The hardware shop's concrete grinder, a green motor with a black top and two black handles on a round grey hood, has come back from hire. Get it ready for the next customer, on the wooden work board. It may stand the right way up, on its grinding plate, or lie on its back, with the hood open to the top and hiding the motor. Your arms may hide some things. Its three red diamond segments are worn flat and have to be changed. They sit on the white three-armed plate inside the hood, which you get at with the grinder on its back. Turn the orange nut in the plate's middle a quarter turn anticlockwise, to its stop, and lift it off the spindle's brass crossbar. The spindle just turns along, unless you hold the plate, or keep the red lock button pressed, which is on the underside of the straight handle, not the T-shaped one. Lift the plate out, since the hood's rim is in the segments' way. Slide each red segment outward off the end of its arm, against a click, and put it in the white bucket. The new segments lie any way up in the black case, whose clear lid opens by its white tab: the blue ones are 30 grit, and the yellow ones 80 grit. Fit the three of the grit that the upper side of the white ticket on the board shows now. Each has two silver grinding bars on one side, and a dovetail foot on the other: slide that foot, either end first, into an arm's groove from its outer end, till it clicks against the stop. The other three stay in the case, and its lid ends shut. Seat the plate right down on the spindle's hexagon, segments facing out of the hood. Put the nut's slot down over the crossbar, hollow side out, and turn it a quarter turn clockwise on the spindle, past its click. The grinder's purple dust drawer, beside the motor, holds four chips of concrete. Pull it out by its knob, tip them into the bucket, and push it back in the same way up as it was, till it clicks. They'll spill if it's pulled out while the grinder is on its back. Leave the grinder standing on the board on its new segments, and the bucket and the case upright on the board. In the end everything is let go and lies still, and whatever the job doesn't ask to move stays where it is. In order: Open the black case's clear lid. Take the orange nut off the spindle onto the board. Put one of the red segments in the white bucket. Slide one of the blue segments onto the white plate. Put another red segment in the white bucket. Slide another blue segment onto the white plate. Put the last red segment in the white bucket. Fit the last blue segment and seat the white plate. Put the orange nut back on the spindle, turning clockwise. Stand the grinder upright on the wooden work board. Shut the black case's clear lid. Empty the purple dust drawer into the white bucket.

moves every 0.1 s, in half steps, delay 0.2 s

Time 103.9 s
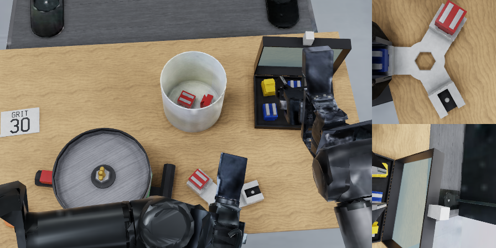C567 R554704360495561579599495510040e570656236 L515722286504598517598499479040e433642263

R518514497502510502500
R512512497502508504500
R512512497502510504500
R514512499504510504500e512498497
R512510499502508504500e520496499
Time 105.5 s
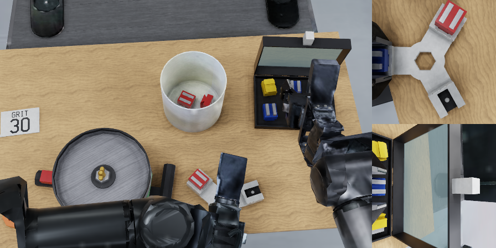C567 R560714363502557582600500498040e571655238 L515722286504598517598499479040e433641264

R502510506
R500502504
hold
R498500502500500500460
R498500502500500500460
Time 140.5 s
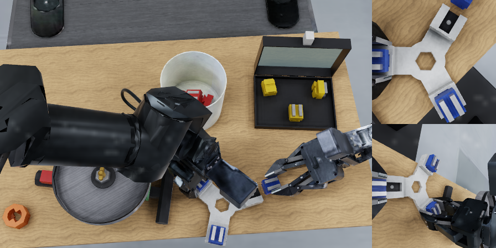C567 R541714308422557475470500595028e595640252 L507722310512599489433500426040e442611287

R496498500
R496498500
R496500502
hold
hold
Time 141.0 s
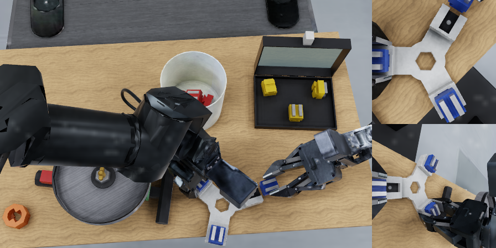C567 R541714307422557474469500595028e595640252 L507722310512599489433500426040e442611287

R498498502
R498498502
hold
R498498502
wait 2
R500498502502500496490
R504496500503500492490
R500500494502498494490
R495504492
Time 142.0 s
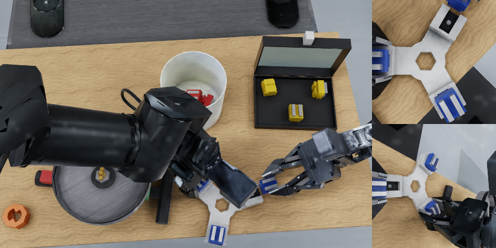C567 R541714308423559475469500595028e595640251 L507722310512599489433500426040e442611287

R490504493
R490504493
R492504493
R494504494
R492504493
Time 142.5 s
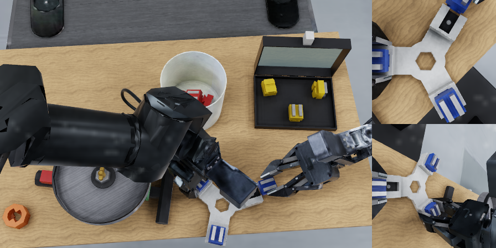C567 R540714307424560475469499595028e597640250 L507722310512599489433500426040e442611287

R488504493
R485504491
R481502489
R483500489
R485500491
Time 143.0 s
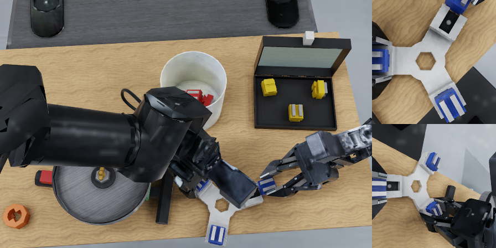C567 R539715307425561476469500595028e597640250 L507722310512599489433500426040e442611287

R485500491
R485500491
R485500491
R485500491
R485500491
R485500491
R485500491
R485500491
R485500491
R485500491
R485500491
R496500496
R504500500500500502490
R510500503
R512500505500500498490
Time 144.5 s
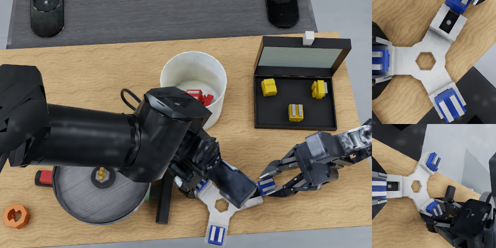C567 R539715307425561476469500595028e597640250 L507722310512599489433500426040e442611287

R514500501498500500490
R514498495
R512500495
R506500496
hold
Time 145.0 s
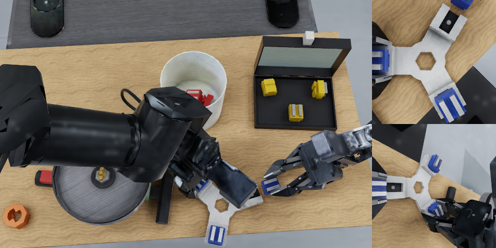C567 R542715307424561475469500595028e597639251 L507722310512599489433500426040e442611287

R498500496
R494500496
R492502495
R492502495
R494502494
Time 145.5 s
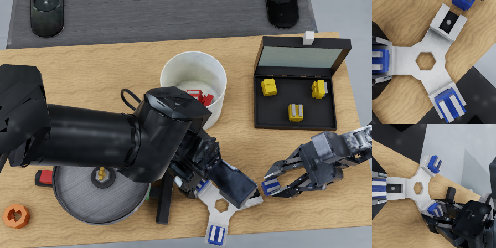C567 R541714307424561475469500595028e597639250 L507722310512599489433500426040e442611287

R498502496
R500504496
R502504496
R502502496
hold
R502502498
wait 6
R496504496
R492506493
R490504493
R490502495
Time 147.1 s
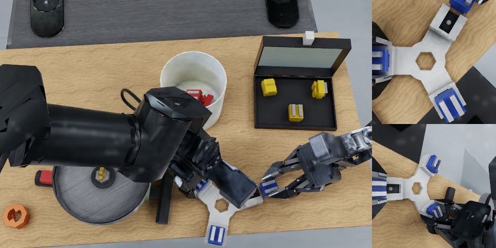C567 R540715306424561475469500595028e597639250 L507722310512599489433500426040e442611287

R490502497
R490502497
R488502495
R486502493
R490502493
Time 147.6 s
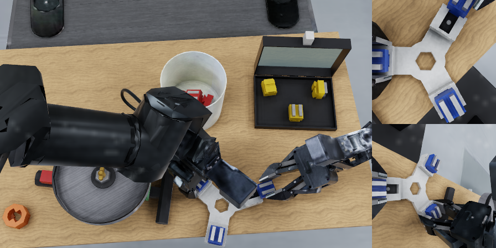C567 R539715306424561476469500595028e597640249 L507722310512599489433500426040e442611287

R494504494
R496504496
R496502496
R498502496
R498502496
R498504498
R498504498
R498502496
R500502496
R500502496
R500502498
R500502498
R492502497498498502490
R486502495498496504490
R480502495500500504490
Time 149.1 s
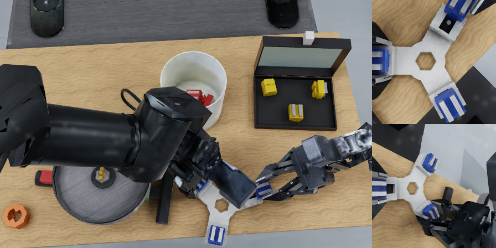C567 R537715306424560475469500595028e597640249 L507722310512599489433500426040e442611287

R482502495500504502490
R481502491500500500490
R479502490
R480502493500496502490
R484502493500500502490
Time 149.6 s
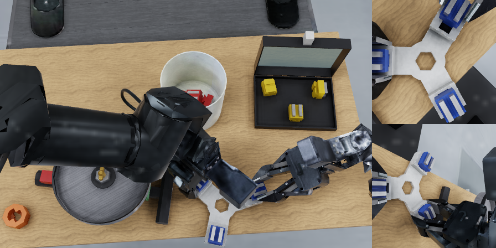C567 R534715305423559475469500595028e596641249 L507722310512599489433500426040e442611287

R484502493500504500490
R488502493
R492502495
R494502496500496500490
R494500496
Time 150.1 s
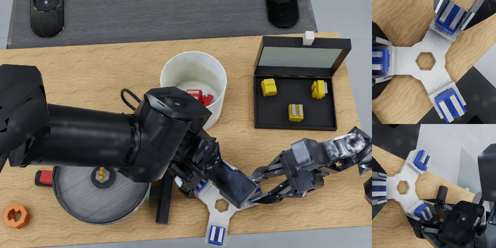C567 R532715304423559476470500596028e596641248 L507722310512599489433500426040e442611287

R494502496
R494502496
R494502496
R494502496
R494502496
R494500496
R494500496
R494502496
R494502496
R494502496
R494500496
R494500496
R494502496 L502500502500500498519
R494502496 L502500502500500498519
R494500496 L500500502500500500517
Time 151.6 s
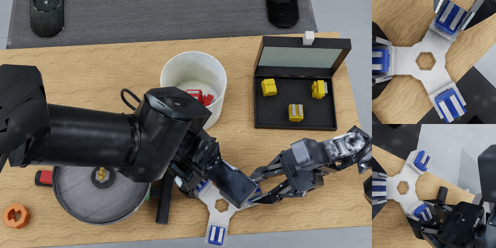C567 R532715304423559475469500595028e596641248 L507722310512599488433500426040e442611287

L497498508502498502505
L497498508
L497498508
L497498508
L496476506
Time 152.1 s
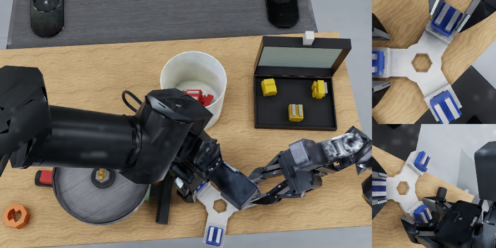C567 R531715304423559475469500595028e596641248 L507722309513599488433500426057e442611287

L495454508
L491434511502494500500
L487424511502490498500e447474506
L489434509502492498500e448484502
L482438503500480496500
